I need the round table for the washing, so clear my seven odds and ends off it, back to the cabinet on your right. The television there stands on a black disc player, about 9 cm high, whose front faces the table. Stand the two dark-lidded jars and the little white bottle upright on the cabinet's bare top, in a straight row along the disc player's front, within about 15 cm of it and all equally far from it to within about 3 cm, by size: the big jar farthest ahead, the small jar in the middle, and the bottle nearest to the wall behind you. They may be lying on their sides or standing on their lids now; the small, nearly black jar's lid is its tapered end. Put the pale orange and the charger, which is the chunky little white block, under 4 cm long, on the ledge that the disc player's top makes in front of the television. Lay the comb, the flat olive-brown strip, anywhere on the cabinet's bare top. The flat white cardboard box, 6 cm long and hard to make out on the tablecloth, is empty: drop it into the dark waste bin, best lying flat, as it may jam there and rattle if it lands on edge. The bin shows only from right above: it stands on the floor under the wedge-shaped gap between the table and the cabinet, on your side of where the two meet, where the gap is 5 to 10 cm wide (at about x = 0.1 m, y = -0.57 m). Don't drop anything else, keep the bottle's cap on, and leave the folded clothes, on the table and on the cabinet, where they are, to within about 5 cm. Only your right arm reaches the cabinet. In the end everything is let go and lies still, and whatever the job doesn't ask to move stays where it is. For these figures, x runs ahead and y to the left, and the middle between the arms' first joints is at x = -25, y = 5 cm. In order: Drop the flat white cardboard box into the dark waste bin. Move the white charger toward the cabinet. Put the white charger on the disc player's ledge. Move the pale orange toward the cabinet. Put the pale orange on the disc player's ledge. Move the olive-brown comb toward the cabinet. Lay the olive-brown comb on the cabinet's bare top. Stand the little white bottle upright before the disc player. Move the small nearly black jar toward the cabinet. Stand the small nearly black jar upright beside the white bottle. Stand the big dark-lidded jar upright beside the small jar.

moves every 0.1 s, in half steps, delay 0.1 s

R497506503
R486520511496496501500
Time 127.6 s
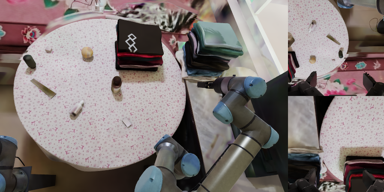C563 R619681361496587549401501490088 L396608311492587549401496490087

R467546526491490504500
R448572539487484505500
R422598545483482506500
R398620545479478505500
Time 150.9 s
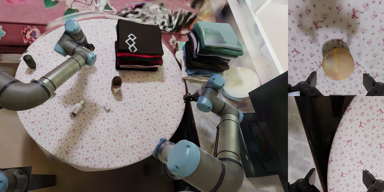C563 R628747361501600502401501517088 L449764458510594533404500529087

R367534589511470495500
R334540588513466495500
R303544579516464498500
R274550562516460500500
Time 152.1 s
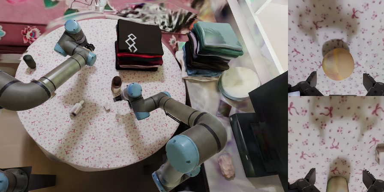C563 R516773369487595527412502452088 L449764458510594533404500529087

R388530424506482507500
R431520451503488503500
R470510478502494501500
R492504492
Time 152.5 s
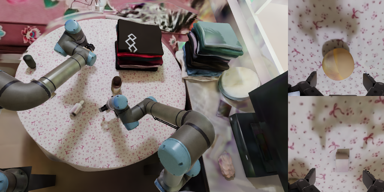C563 R497778357481594528418500443088 L449764458510594533404500529087

hold
hold
hold
hold
R498510499498496500466
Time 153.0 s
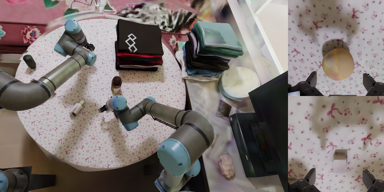C563 R496778357481594528418500443088 L449764458510594533404500529087

R497516497498490500466
R496522499498490500466
R498522500500496500481
R497524503
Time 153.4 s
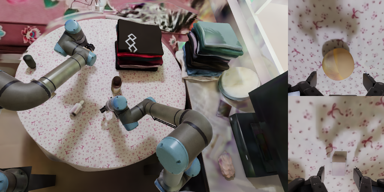C563 R496781356479594527421500439056 L449764458510594533404500529087

R497522503
R499522502
R499520502
R499516502
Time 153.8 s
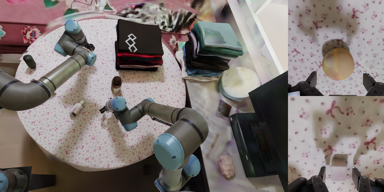C563 R495784357479594527420500440054 L449764458510594533404500529087

R499514502
R500508502500500500460
R500504502500500500460
R500500502500500500460
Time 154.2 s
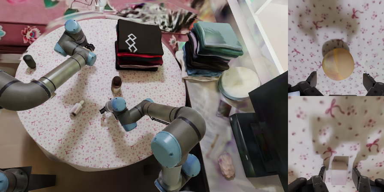C563 R495787357479594527420500440046 L449764458510594533404500529087

R500500500500500500461
R500498500500500500472
R500498500500500500472
R500476502500500500472
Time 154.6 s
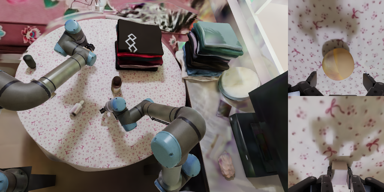C563 R495786357479594527420500440029 L449764458510594533404500529087

R500456502
R509424504
R519412504
R532412505
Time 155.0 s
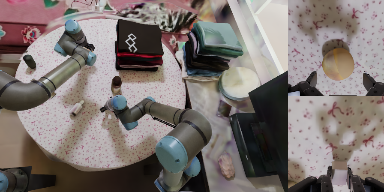C563 R496778357480594527420500440029 L449764458510594533404500529087

R540424505
R530456503
R513480501
hold
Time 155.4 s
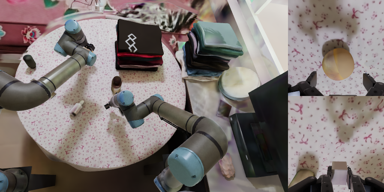C563 R502767358480594527420500440029 L449764458510594533404500529087

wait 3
R503500505
R520498522500506500490
R544496547500514500490
R572494571500524500490
R600490592500530500490
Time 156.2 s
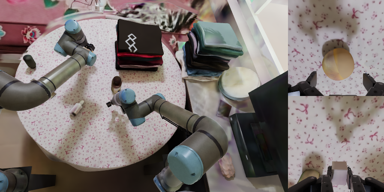C563 R506767363481594528417500444028 L449764458510594533404500529087

R626490608500536500490
R655490618500542500490
R683488621500550500490
R713486618500556500490
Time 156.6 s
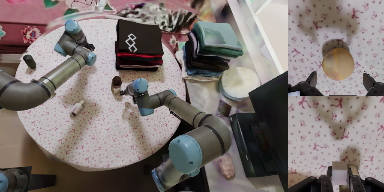C563 R525765379486594531408500461028 L449764458510594533404500529087

R737484608500560500490
R763484594500562500490
R782484573500566500490
R799484549500568500490
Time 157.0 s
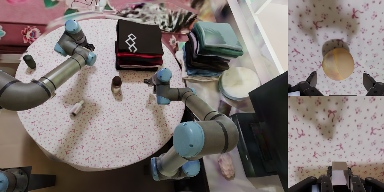C563 R573762401500594534400500501028 L449764458510594533404500529087

R809482520500570500490
R815482487500572500490
R703488481500546500490
R700488461500548498490
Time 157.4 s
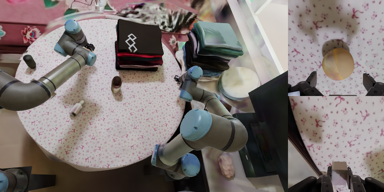C563 R621760405512594531408499538028 L449764458510594533404500529087

R717486436500552498490
R698488441500548500490
R685486423500546500490
R695488396500552500490
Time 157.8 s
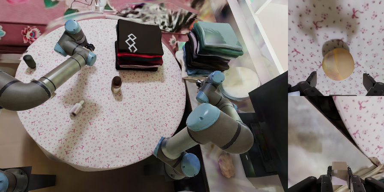C563 R661758395522594525425500566028 L449764458510594533404500529087

R677488405500546498490
R660488394502544500490
R658488370500548500490
R710484311500566500490
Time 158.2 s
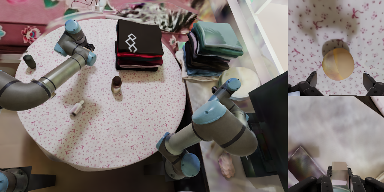C563 R692756377529594518447500585028 L449764458510594533404500529087

R678484306500562500490
R652484306500558500490
R624486312500554500490
R598488323500548500490
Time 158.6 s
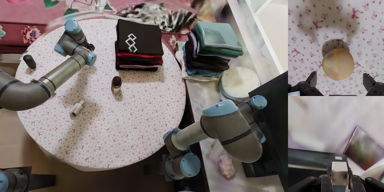C563 R723754342533594506483500599028 L449764458510594533404500529087

R579488340500542498490
R560490361500536498490
R541494388500528500490
R525494416500520500490
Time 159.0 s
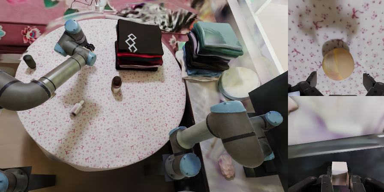C563 R736752317534594498506500600028 L449764458510594533404500529087

R515496449500512500490
R505498478
R501498494
hold
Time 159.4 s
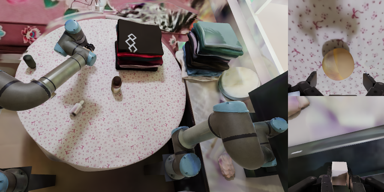C563 R740751306534594495516500599028 L449764458510594533404500529087

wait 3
R503506497
R508514498
R510520500
R508520500
R508518500
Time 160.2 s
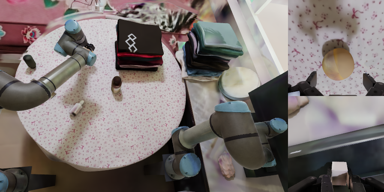C563 R741753306534594494516500599028 L449764458510594533404500529087

R508518500
R506514501
R506510501
R504506499500500500525
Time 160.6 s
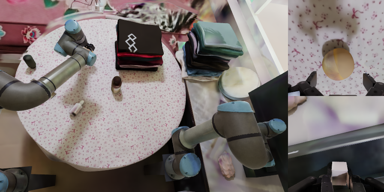C563 R742756306534594494516500599028 L449764458510594533404500529087

R502506500500500500525
R502502500500500500525
R500502500500500500519
R494486499500500500507
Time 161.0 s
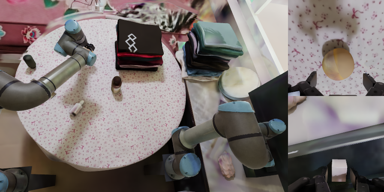C563 R743756306534594494516500599050 L449764458510594533404500529087

R485470499
R475450498
R473442498
R473442498500500500534
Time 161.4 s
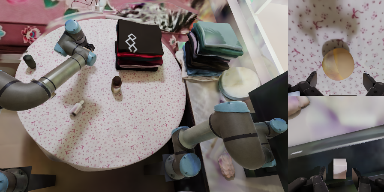C563 R740751305534594494516500599053 L449764458510594533404500529087

R479450499500500500534
R488470501500500500534
R496486501500500500522
R500498502500500500510
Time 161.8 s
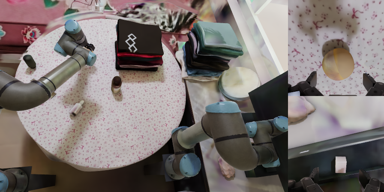C563 R736744305533594494516500599082 L449764458510594533404500529087

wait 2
L503510503
L506520507
L506528507
L503528505
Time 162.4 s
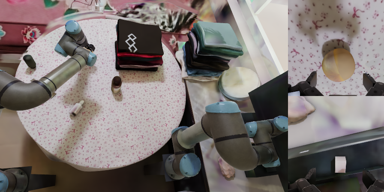C563 R736744305533594494516500599087 L450766459510594532404500529087

L501528506
L501530506
L501530506
L501528504
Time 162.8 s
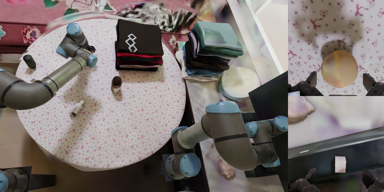C563 R736743305533594494516500599087 L450771460510594532404500529087

L501528504
L499528504
L499530506
L501528506
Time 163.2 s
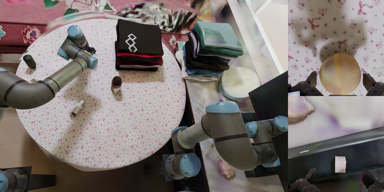C563 R736744305533594494516500599087 L451776460510594532404500529087

L499524506
L499522504
L499516504
L499512502
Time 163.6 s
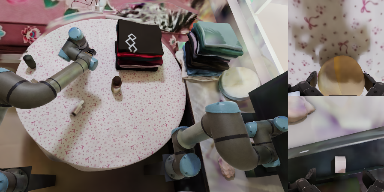C563 R736744305533594494516500599087 L451781461510594532404500529087

L499506502
L499506502
L498506500500500500460
L498504500500500500460
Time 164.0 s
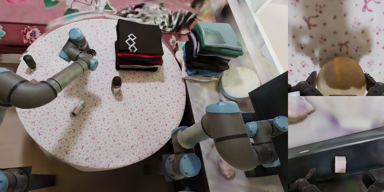C563 R736744305533594494516500599087 L451782461510594533404500529086

L498500500500500500460
L496500499498500500460
L496498499500500500460
L498496500500500500460
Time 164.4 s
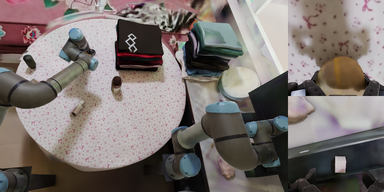C563 R736744305533594494516500599087 L451782462510594533404500529075

L498478500
L498458500
L500426492
L504404483
